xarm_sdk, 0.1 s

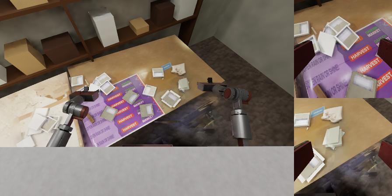R 606 -425 291, 71 -1 -70, -2 -100 -1, 84. L 559 410 270, 75 0 -66, -1 -100 0, 84. Base. Camera 66 -1 1057, 48 0 -88, 0 -100 0
right.set_servo_cartesian([606.1, -424.5, 290.7, -179.2, -45.2, -1.5])
right.set_gripper_position(850)
left.set_servo_cartesian([558.5, 409.8, 269.8, -179.9, -48.6, -0.4])
left.set_gripper_position(850)
base.move(0.0, 0.0, 0.0)

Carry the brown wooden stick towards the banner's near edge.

left.set_servo_cartesian([558.7, 409.8, 270.0, -179.9, -48.7, -0.4])
base.move(9.7, 0.1, -1.0)
